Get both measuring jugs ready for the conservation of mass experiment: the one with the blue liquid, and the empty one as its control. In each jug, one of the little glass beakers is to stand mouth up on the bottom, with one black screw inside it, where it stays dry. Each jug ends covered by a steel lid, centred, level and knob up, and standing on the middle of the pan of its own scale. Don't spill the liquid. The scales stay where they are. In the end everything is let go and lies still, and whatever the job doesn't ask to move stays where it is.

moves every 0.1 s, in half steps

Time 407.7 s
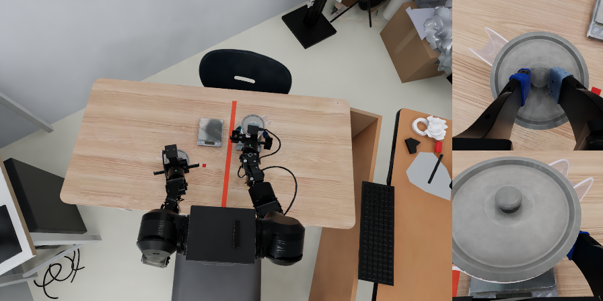C573 R532777361514552584599499484086e538730271 L456771326486575565598501519017e451733239

R495504508
R496506506e507494514
R498506504502498502514e511496509
R494502502500496500510
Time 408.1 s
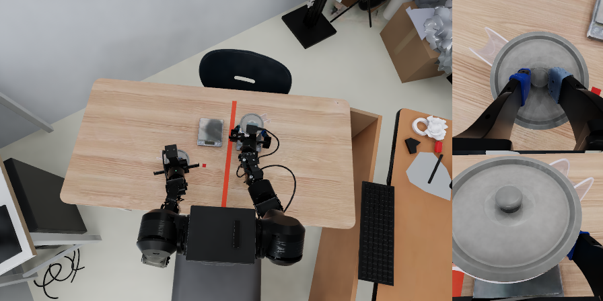C573 R531778362513551585599501485090e538729273 L456771326486575565598501519017e451733239

R498500500500498500508
R500496502
R500496504
R500494504
R498496502
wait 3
R501502490 L500500500500500500520
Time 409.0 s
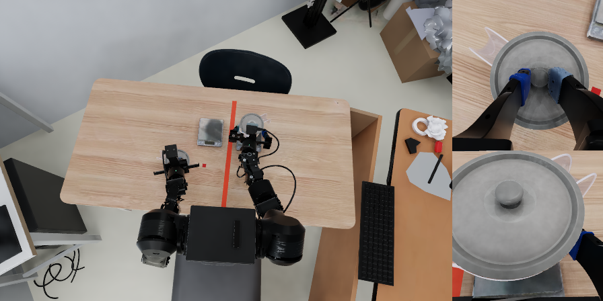C573 R531778362512551585599501485094e539730272 L456771326486575565598501519019e451733238

R503504480 L500500500500500500520
R502508470 L501486490500500500516
R502510466 L505472480
R497504454 L508466459514502501540
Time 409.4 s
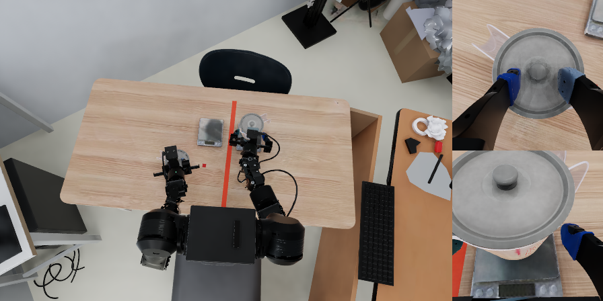C573 R531778357512550586599501485094e541731267 L457768323486573567598501519043e451731235

R494500440 L509470443526500504540
R500486434 L510508437528500506540e525458414
R510472437 L515530451530500504526
R510474463 L510536465516500503514
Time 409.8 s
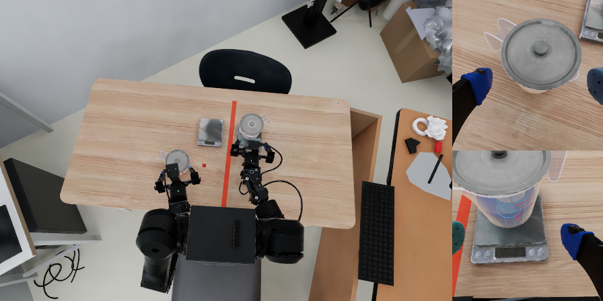C573 R533775345512551585599501485094e546733255 L457768314483557581598501520092e454725222

R510474473 L507532478506500502500
R516472475 L506520494508500502500
R520470475 L505522492506500500500e494502502
R517476479 L506520494506502500500e488502505
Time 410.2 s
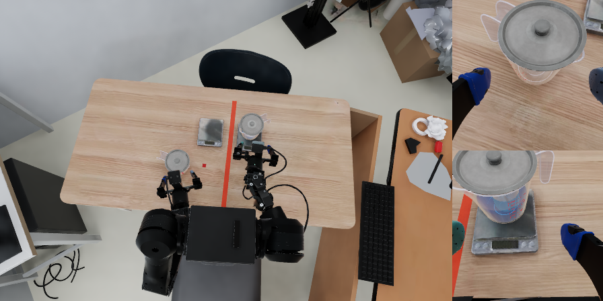C573 R535770341511551586599501486094e550733250 L458772312483552584598500520094e455724221

R513482483e498500472 L502514496
R513486487e490502475 L502508498
R513490489 L504502500
R507490490 L504500500
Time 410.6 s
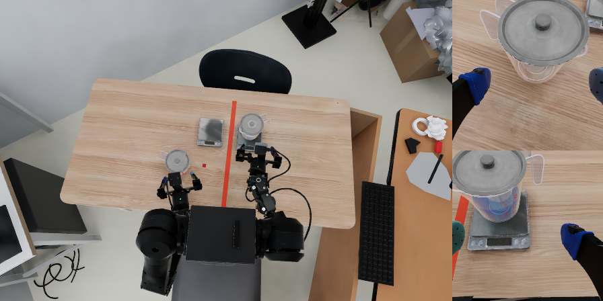C573 R537767338512550586599501486094e550733246 L458774311483551584598500520094e454725221

R509490489
R511490489
R511492491e489500483
R508496496e485502487
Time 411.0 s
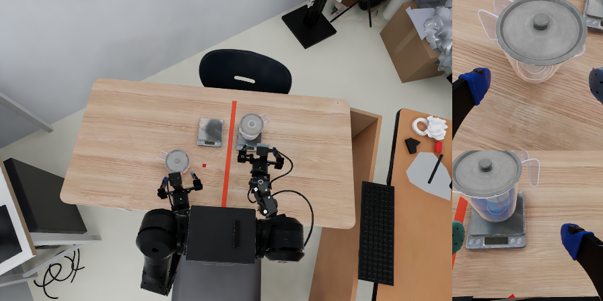C573 R539765337512550586599500486094e551732244 L458774311483551584598500519094e454725221

R504500496
hold
hold
hold
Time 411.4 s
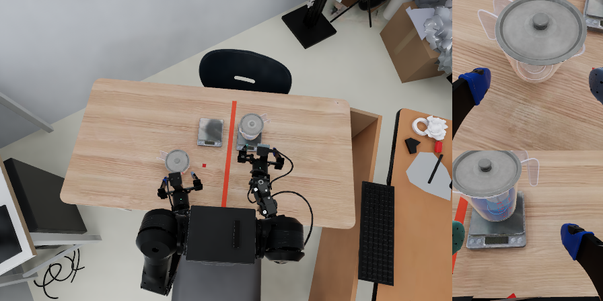C573 R539765337512550586599500486094e550733243 L459774311483551584598500519094e454725221

hold
hold
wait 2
L499516510
L497532518
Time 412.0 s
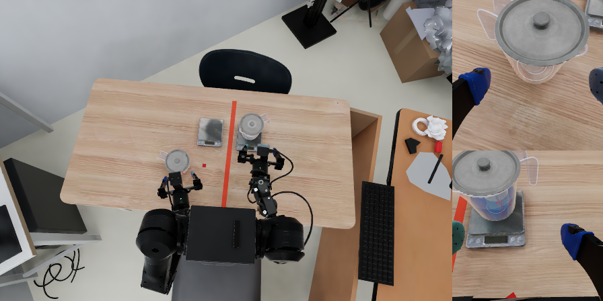C573 R539765337512551585599500485094e550733243 L458776312483551584598501519094e454726223

L494540530
L494538532
L493522524
L495512522
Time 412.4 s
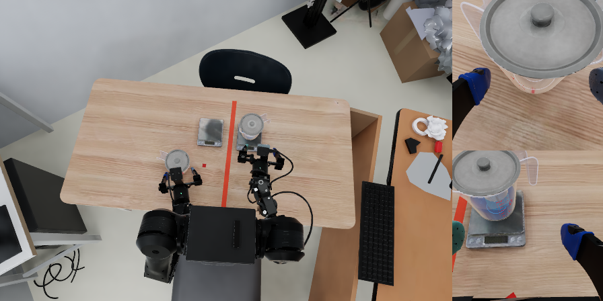C573 R539765337512551585599500485094e550733243 L457782318483551584598501518094e454730229

L496506526e488510527
L494504528e486510527
L495502518
L499504512
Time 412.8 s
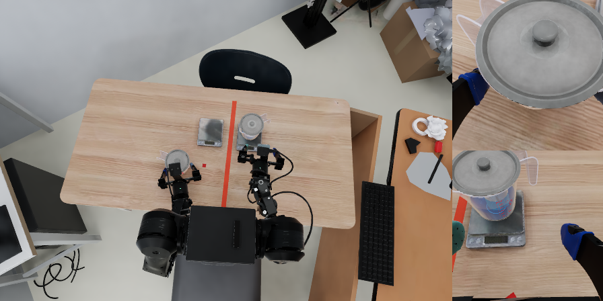C573 R539765337512551585599500485094e550733243 L456782322483550585598501519094e453731233

L499504512
L499504516
L497502516
L497502514
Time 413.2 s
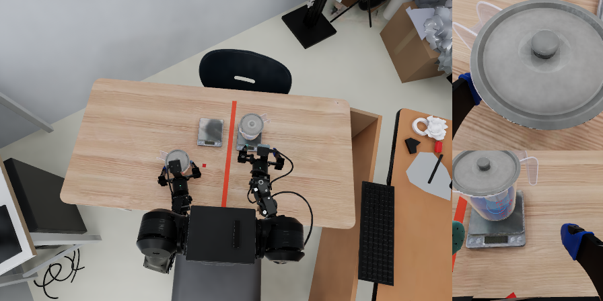C573 R539765337512551585599500485094e550733243 L456782325483550585598501519094e453732235

L499502510
L498502504500500500471
L500502500500500500471
L500502500500500500480
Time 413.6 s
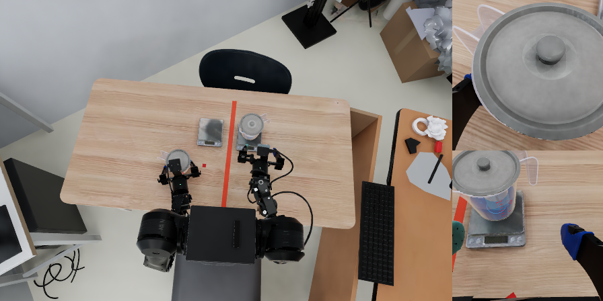C573 R539765337512551585599500485094e550733243 L456782326483550585598501519086e453732236

L500502500500498498481
L500502500500498498481
Le492500502
Le492500502
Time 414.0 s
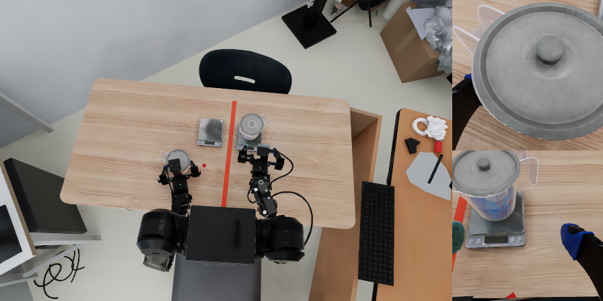C573 R539765337512551585599500485094e550733243 L456782326482550585598500520086e453732236

hold
hold
hold
L500482502
L504466504
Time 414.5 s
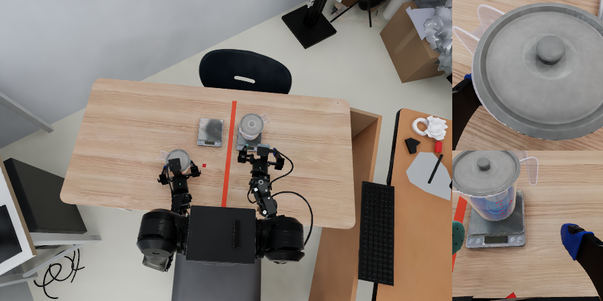C573 R539765337512551585599500485094e550733243 L456782326483552584598500520086e452732237

L520456527502506500490
L537456550504510502490
L546464567506512502490
L546472571508512500490
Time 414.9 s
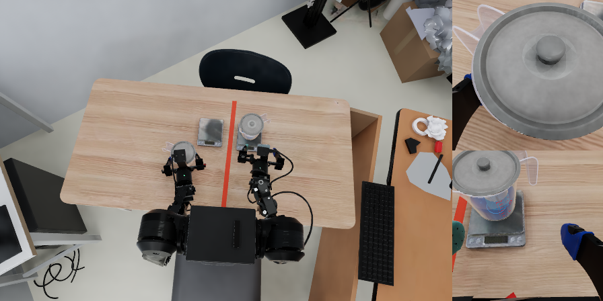C573 R539765337512551585599500485094e550733243 L462776334488552585599501514086e452734242

L531486544504506500490
L533490540502506500490
L541488552502510500490
L531486542504508500490
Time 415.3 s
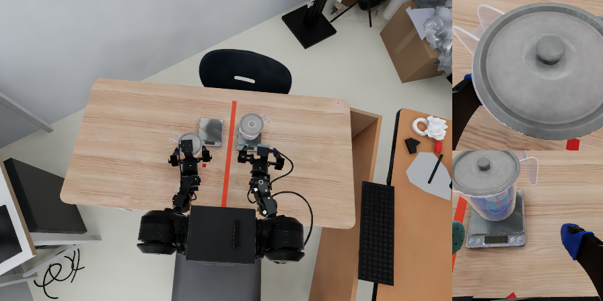C573 R539765337512551585599500485094e550733243 L469775343492552585600500509086e454735250

L531484544506508502490
L539490552502508502490
L535488542504508500490
L535484546506508500490
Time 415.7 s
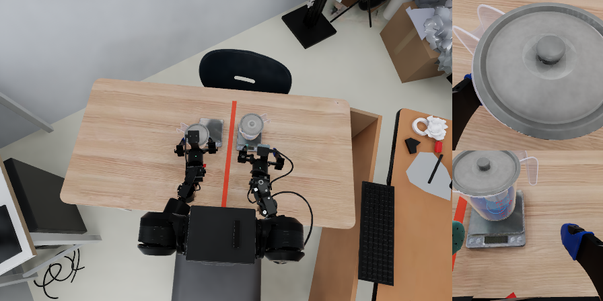C573 R539765337512551585599500485094e550733243 L475774351496551586600501504086e457736258

L537492552502510500490
L535490542502508500490
L533488544504506500490
L533496544502508500490
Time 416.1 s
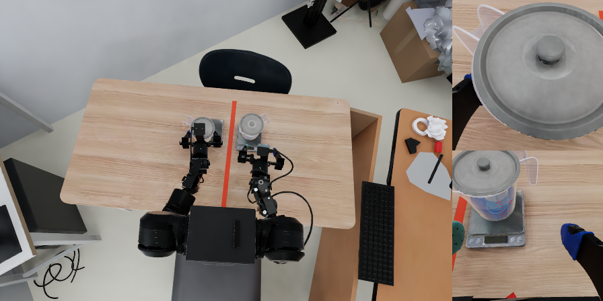C573 R539765337512551585599500485094e550733243 L481775359500552585600501499086e460735266

L533494542504508500490e507488548
L526492536506506500490e505486544
L522498531504506502490
L514500527
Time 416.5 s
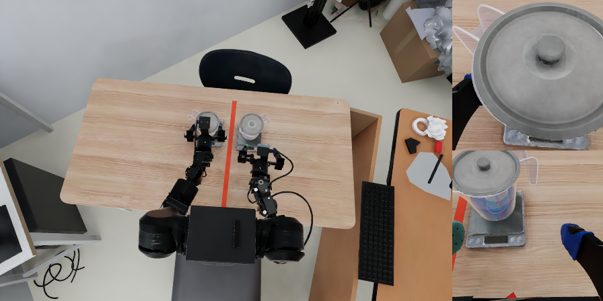C573 R539765337512551585599500485094e550733243 L485775365503552586600501495086e462733274

L519496523
L515498515504504500490
L509504509
L506506508
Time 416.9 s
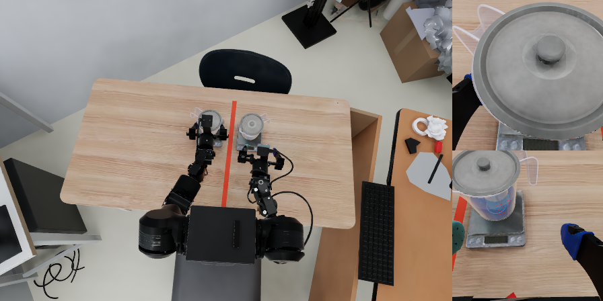C573 R539765337512551585599500485094e550733243 L487777367505552586600502494086e464731277

L506504508e497492516
L504504508e495492516
L500504506
L494504502500500502514
